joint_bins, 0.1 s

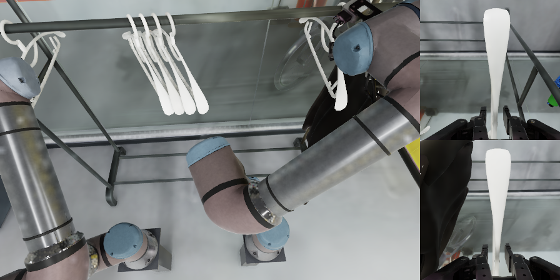R joints 18 -113 69 -61 -53 -66, 364 -427 1202, 64 0 -77, 1 100 1, 28. L joints 107 -111 76 -94 -101 15, 371 463 1196, 64 -1 -77, 1 100 0, 28. Camera -170 -48 1630, 54 -1 -84, -6 -100 -2

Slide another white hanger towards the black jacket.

126 130 120 136 129 125 81 126 129 121 133 129 127 80
